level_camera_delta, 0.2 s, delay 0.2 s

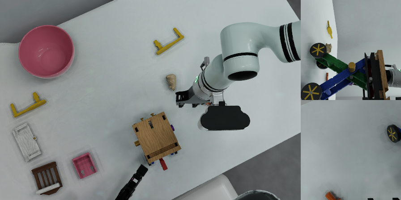R 95 881 205, -16 99 -2, -99 -16 -5, 29. L -20 823 31, 58 0 82, 1 -100 0, 41. Camera 949, 0 97 23, 100 0 0

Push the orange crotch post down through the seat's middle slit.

R513501520504470486501 L500500500500500500499
